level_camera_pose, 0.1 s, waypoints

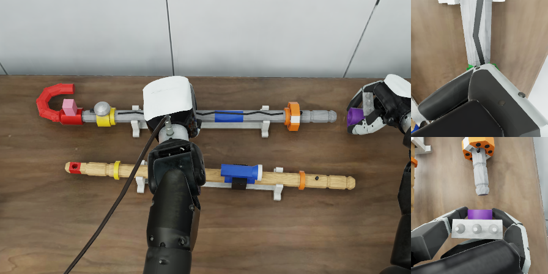R 280 806 455, -48 88 -2, 10 8 99, 35, tips -5 128 181, -7 182 177, -16 123 109, -30 128 112, -51 130 118. L -21 811 460, 32 94 13, 4 -15 99, 22, tips 45 142 166, 43 181 163, 39 129 100, 54 130 101, 76 130 103. Camera 844, 0 89 46, 100 0 0
R570702364452588498510508599035t500500500i500500500m500500500r500500500l500500500 L495703365532594513504485599022t500500500i500500500m500500500r500500500l500500500

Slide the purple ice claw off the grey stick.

R559690352452587497509508599000 L495703365532594513504485599000
